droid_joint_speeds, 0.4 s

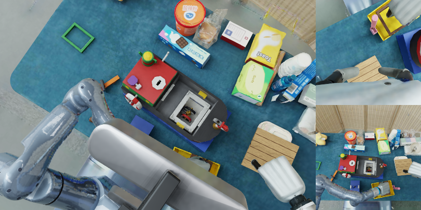R joints 62 -41 -32 -85 -116 79 20, 342 -278 241, -16 6 -98, 35 94 0, 36, tips -15 100 120, -28 132 136, -31 81 85, -49 78 81, -63 79 64. L joints -78 -108 -29 -104 177 -42 -60, 223 -106 63, -27 12 -96, 22 -96 -18, 9, tips 13 102 110, 35 115 131, 29 80 71, 47 78 67, 63 84 55. Camera 216 14 1083, 14 10 -99, 58 -82 0

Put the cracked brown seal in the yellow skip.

[0.00, 0.00, 0.00, 0.00, 0.00, 0.00, 0.00, 0.58, 0.000, 0.000, 0.000, 0.000, 0.000, 0.000, 0.000, 0.000, 0.000, 0.000, 0.000, 0.000, 0.000, 0.000, 0.000, 0.51, -0.36, -0.12, 0.27, 0.02, 0.20, 0.63, 1.00, 0.000, 0.000, 0.000, 0.000, 0.000, 0.000, 0.000, 0.000, 0.000, 0.000, 0.000, 0.000, 0.000, 0.000, 0.000]
